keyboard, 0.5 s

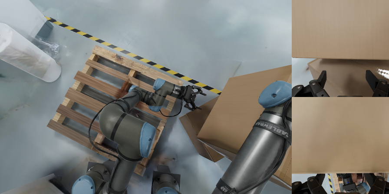R 452 654 103, -12 99 7, -53 0 -85, 88. L 301 968 184, 91 25 -32, -35 10 -93, 88. Camera 1326, -5 97 22, 100 6 0

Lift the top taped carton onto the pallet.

R> d19 r11 s12 i2 j2
